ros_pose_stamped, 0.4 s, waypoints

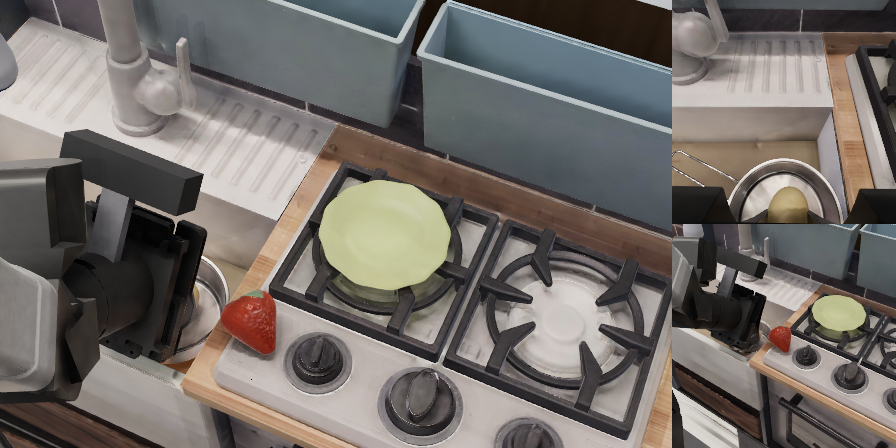R 282 93 -32, 76 -2 -65, -1 -100 1, 29. Camera -18 -192 631, 53 24 -81, 42 -91 0
pose: {position: {x: 0.2815, y: 0.0929, z: -0.0318}, orientation: {x: 0.909, y: -0.004, z: 0.416, w: 0.008}}
gripper: {position: 0.0289}

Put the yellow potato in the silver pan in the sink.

pose: {position: {x: 0.2831, y: 0.0944, z: -0.0312}, orientation: {x: 0.908, y: -0.005, z: 0.419, w: 0.004}}
gripper: {position: 0.0442}
